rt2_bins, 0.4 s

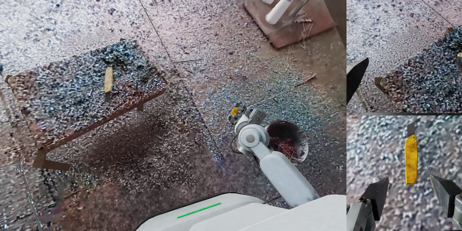R 341 -330 84, 42 -38 -82, -67 -74 0, 54. L 537 452 520, 74 -31 -60, -38 -92 0, 101. Camera 191 161 864, 28 -23 -93, -26 -95 16

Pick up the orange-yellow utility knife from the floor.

0 139 114 113 128 126 126 120 128 128 128 128 128 128 0
